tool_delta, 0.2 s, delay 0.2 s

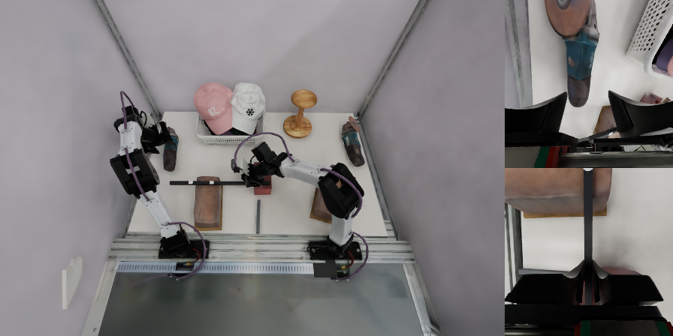R -32 887 447, -71 71 -2, -3 0 100, 14. L -421 852 624, 19 88 43, 91 -32 27, 83. Camera 964, -1 86 51, 100 1 0

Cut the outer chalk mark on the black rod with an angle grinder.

R500500500500500500486 L531496504494508510501
